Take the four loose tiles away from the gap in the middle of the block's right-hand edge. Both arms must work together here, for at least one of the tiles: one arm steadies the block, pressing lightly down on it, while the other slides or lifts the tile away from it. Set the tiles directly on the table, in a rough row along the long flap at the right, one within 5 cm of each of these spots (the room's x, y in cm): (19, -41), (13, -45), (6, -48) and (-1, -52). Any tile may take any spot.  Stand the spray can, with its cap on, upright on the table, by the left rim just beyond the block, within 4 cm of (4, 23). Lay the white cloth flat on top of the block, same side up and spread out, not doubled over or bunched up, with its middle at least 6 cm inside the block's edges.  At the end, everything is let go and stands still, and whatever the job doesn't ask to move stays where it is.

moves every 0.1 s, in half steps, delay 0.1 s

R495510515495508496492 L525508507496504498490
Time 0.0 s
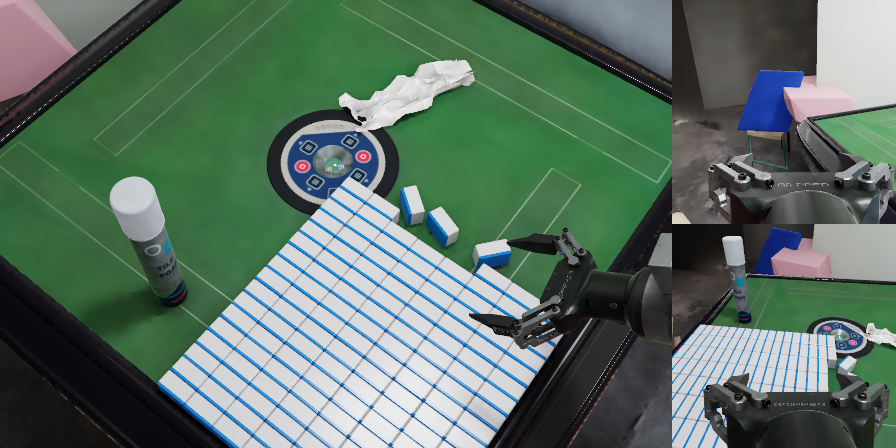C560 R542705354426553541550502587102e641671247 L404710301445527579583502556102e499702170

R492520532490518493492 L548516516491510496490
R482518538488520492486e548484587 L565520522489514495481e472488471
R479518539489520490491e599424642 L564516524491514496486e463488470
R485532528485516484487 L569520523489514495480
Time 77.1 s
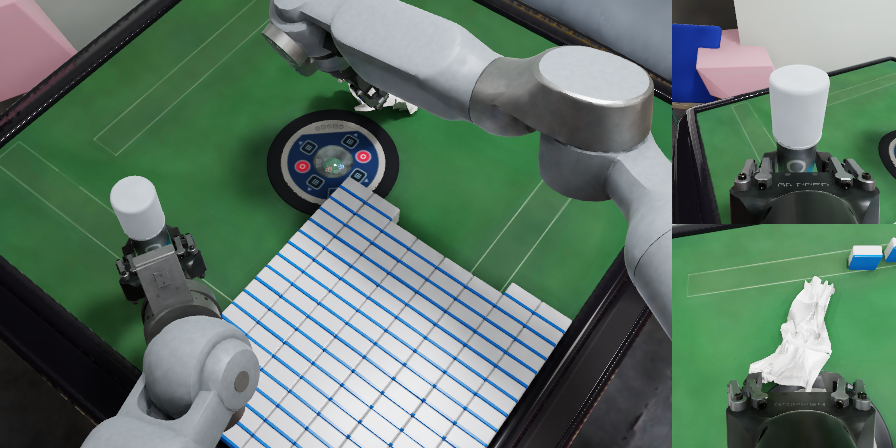C560 R512735445524590536570509429070e559646359 L444715373466553578592499540044e432669231

hold
R498476481501490498490 L498482499
R496450463501480498490 L496464498
R488438455500474500490 L489462490
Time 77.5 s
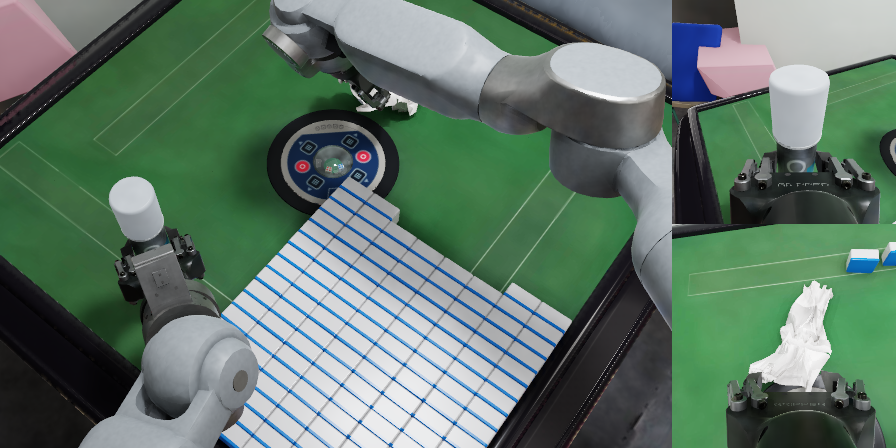C560 R512731442523590537574508433070e564645361 L443714371466554577591500541044e431668230

R484436455499474502490 L484462486
R484438455499476502490 L482474478
R490458469500484500490 L493476488
R491458467500484500490 L494486490
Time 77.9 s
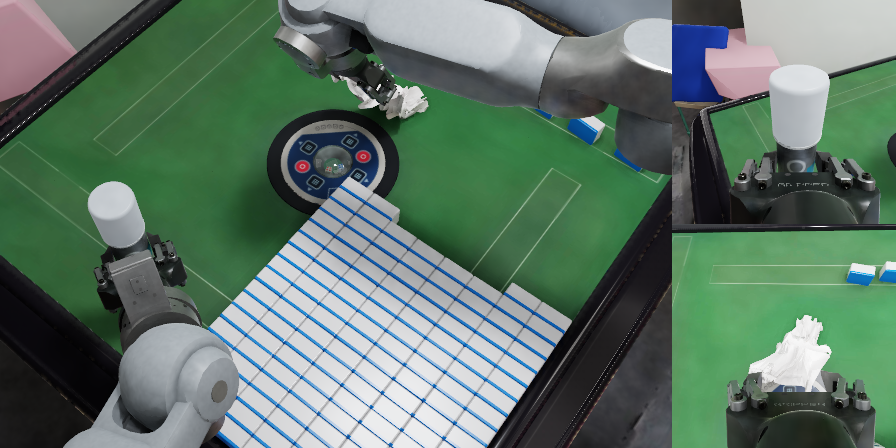C560 R510719434517590540583509445070e577640363 L439710367465554577591500541044e428666226

R492450461500480500490 L493496488
R489438457501476503490 L484502482e486490478
R488458468501482503490e531466504 L494498490e489488486
R491458467500484500490e527464504 L502498501
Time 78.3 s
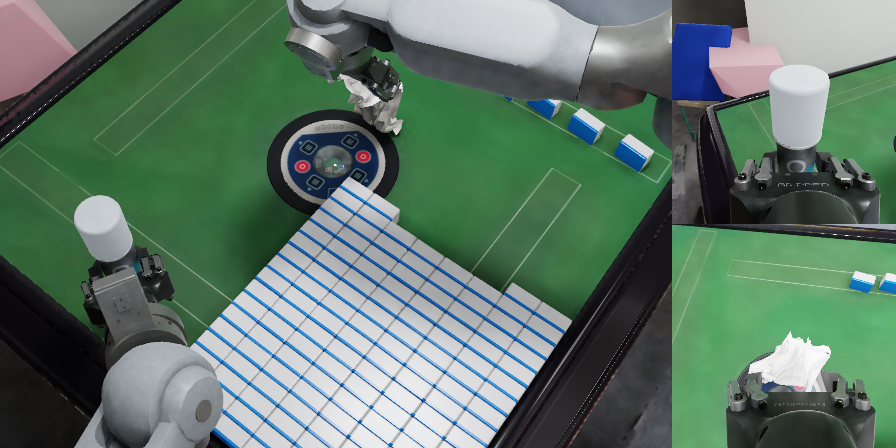C560 R509711427512590541589509455070e584636363 L436712364466554577591500541044e426666223

R495450460501480498490 L508500506
R489440453500476500490 L506506505
R493462468499484502490 L504504506
R490466464501484503490 L504502506
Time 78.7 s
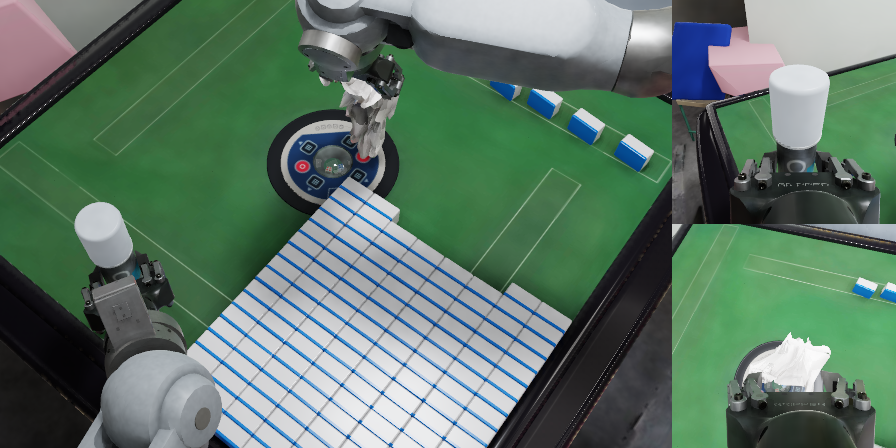C560 R508700419506590543594509468070e590630364 L436715363466554577591500541044e426665222

R493464450500478500490 L506502507
R490470460500484500490e518470500 L507502508
R490478464500478500490e523470498 L508500506
R494482457500468500490 L509500504
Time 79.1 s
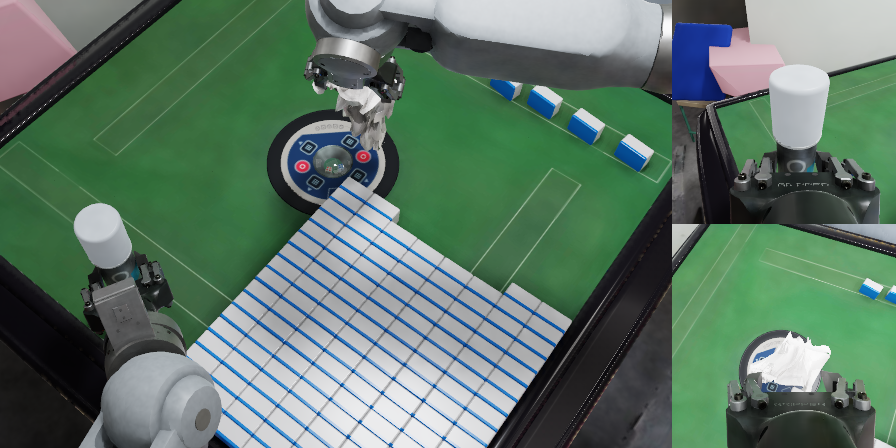C560 R507696412501590543597509479070e595627363 L436715364466553577591499541044e426666222

R492484446500460500490 L507500503500502500537
R490488442500458500490 L507498503500502500537
R489494439499460502490 L509496504500502500530
R491498438499460502490 L507496503501500498512
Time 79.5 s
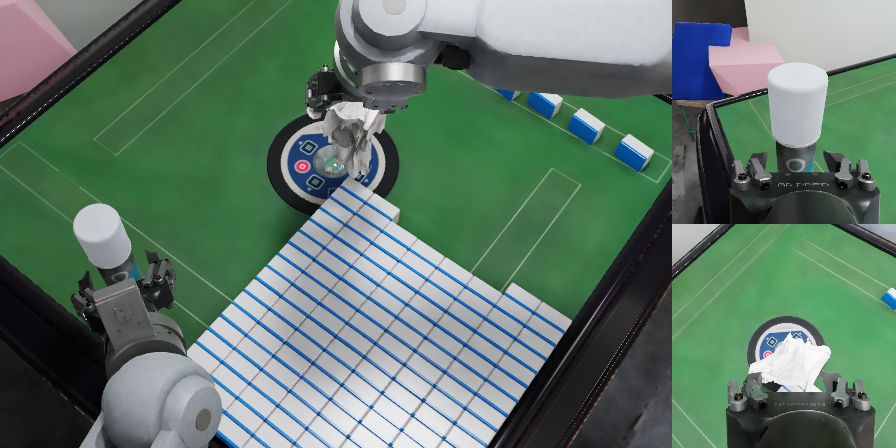C560 R505693401488590542599509509070e603625361 L436715364466553577591500541078e426666221

R491502438500460500490 L514492489
R491504438500460500490 L521490474
R492508441500462500490 L529486456503502499510
R497510445500464500490 L536482446503502499510
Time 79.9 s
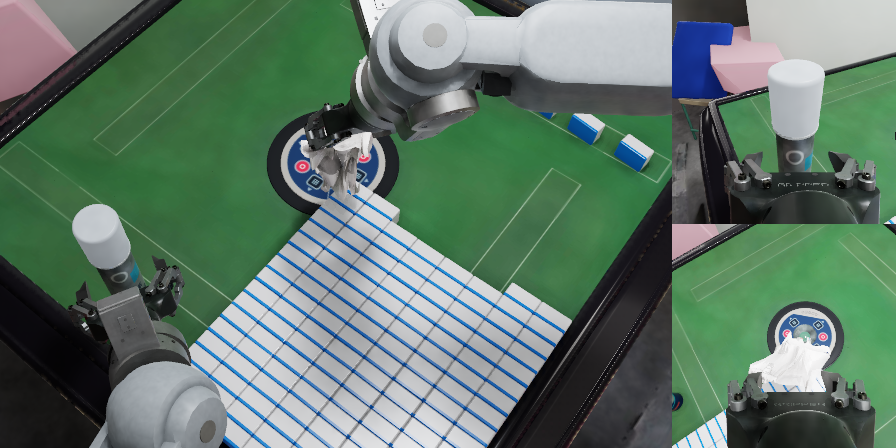C560 R503692391478590538594509533070e609624359 L437714359465554577591500541081e426666219

R502524439498478499490 L541482442503502499508
R506534435498494499490 L545482442
R507538428 L541484442
R510534427 L540482444e505514456
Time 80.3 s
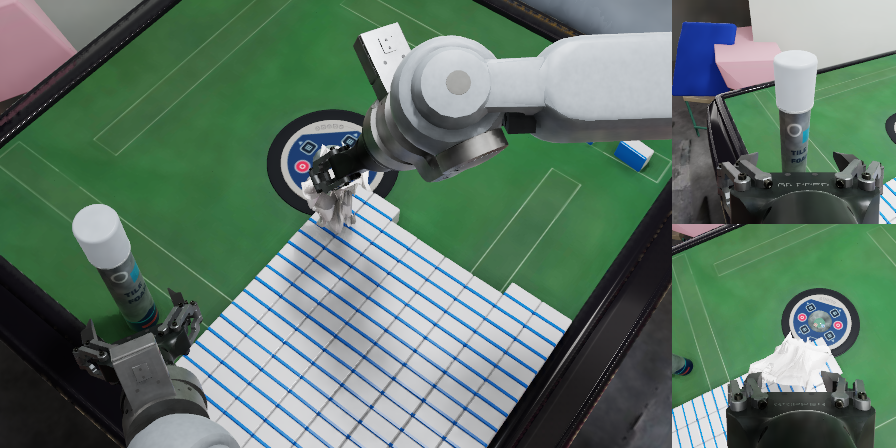C560 R503697378473590535589509544070e613625357 L443712346465553577591500541090e424667209

R510534427 L533484458e507516466
R510534427 L527486471
R510540427 L512486488
R507542428 L507492499
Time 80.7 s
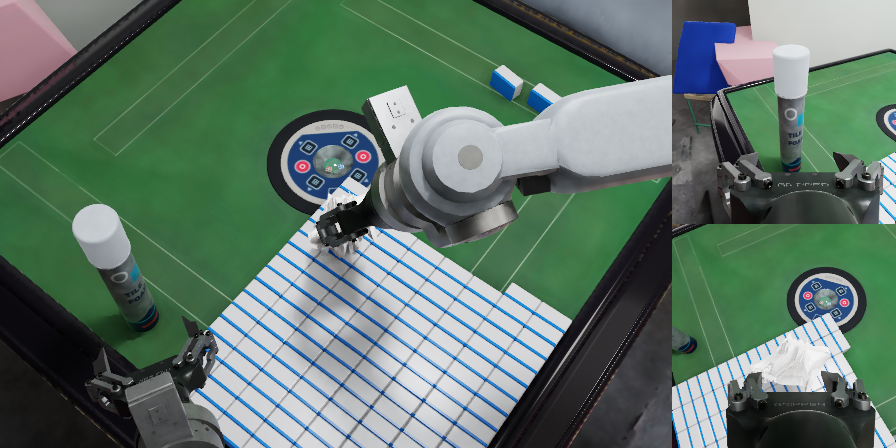C560 R505702367473590535589509544070e613627357 L448711339466553577591499541090e425668204

R509546429 L503494504
R510548432 L503494504
R509552434 L503494504
R508552435e473512510 L503494504
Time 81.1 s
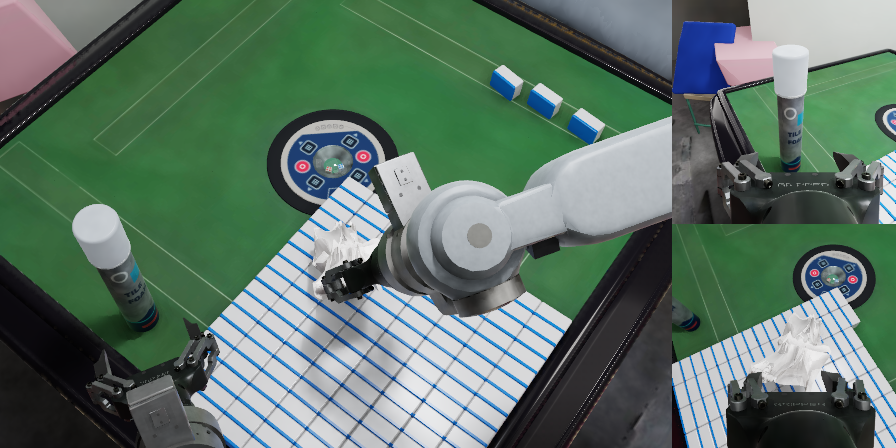C560 R507710355473590535589509544070e611630358 L448710339466553577591499541090e425668203

R508552435e469514510 L503494504
R507550437 L503496504
R508552435 L504496502
R512552433 L504498502
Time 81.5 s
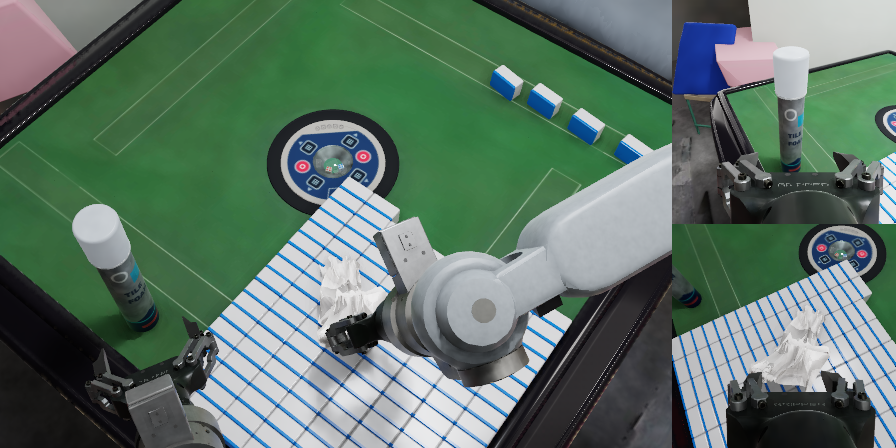C560 R508720344473590535589509544070e605634359 L448710339466553578591499541090e425668203

R511552434 L504498502
R510550436
R507534457
R506526463e469508505
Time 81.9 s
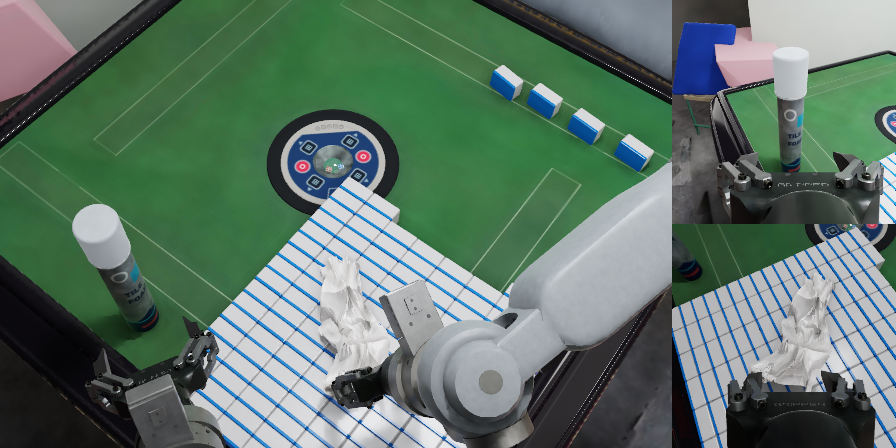C560 R509729333473590535589509544070e599640360 L448710339466553578591499541090e425668203

R505524467e466504506
R505524467
R504520473
R505516480
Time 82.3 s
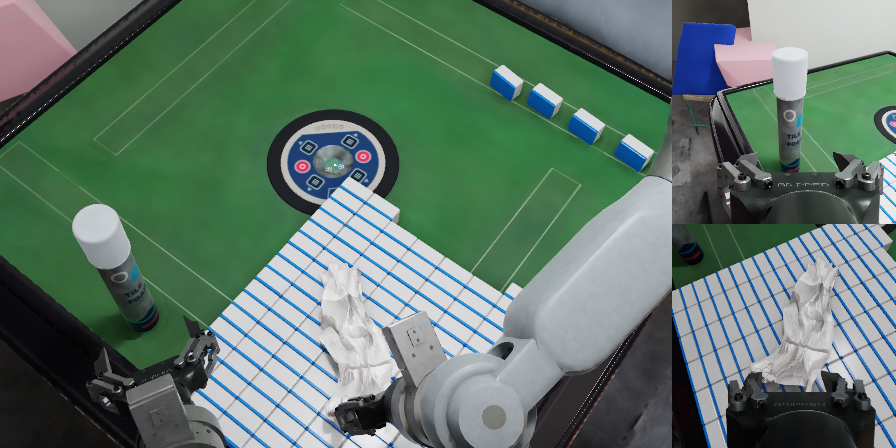C560 R510733327473590535589509544070e594642361 L448710339466553578591499541090e425668204

R503514484
R502512486e473492505
R502512486e470490508
R500508491
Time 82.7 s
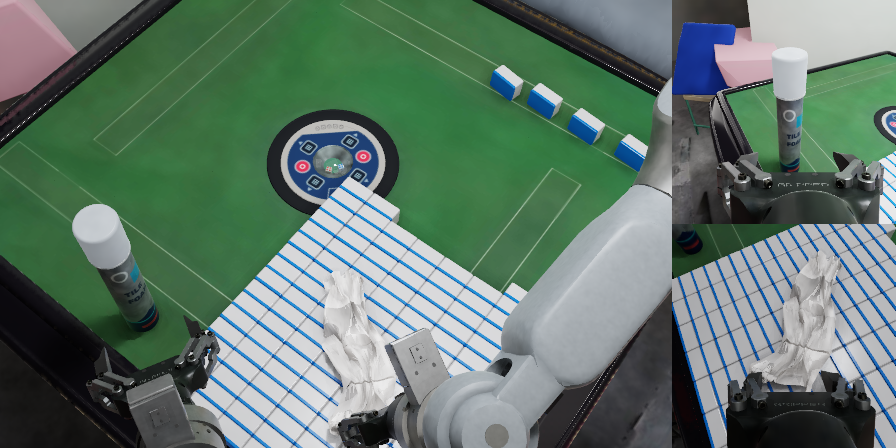C560 R511735324474590534589509545070e590643361 L448710339466553578591499541090e425668204

R500510491
R501510489
R503510488
R502508492e486498502
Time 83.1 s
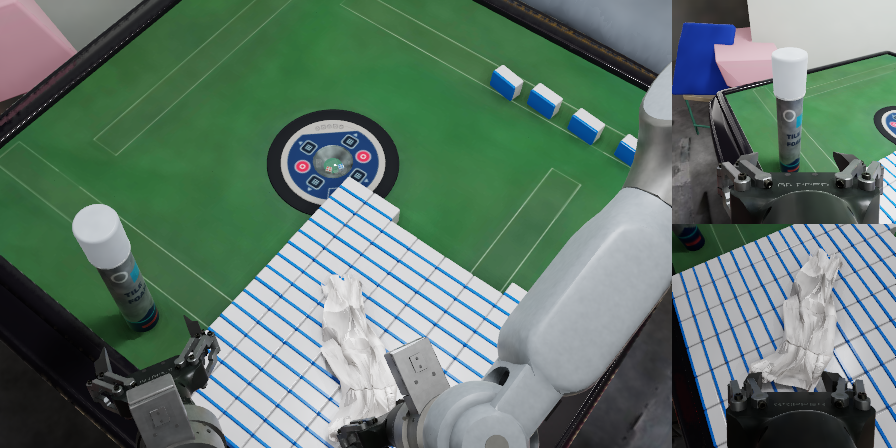C560 R511736323473590534589509545070e588642362 L448710339466553578591499541090e425668204

R502504496e488494503
hold
hold
hold
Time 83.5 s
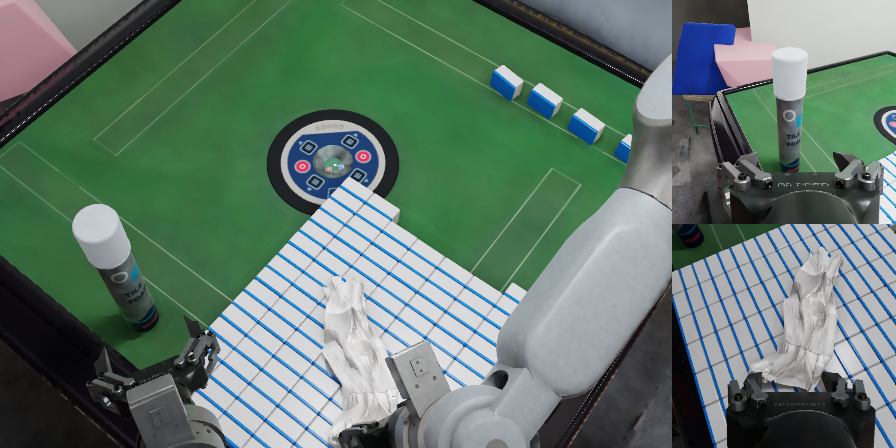C560 R511737322474590534589509545070e586642362 L448710339466553578591499541090e425668204

hold
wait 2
R498500499500500500523
R500498500500500500523
R500498500500500500519
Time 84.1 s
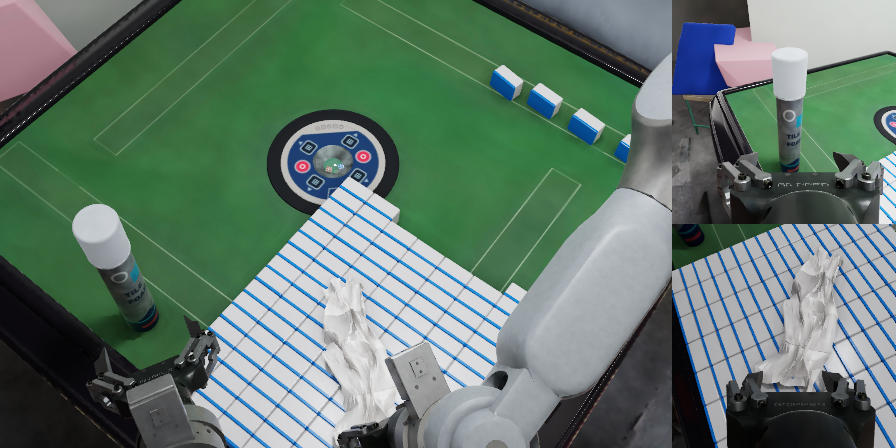C560 R511737322474590534589509545086e586642362 L448710339466553578591499541090e425668204

R500500500500500500506
R500484500
R502468501
R499442502
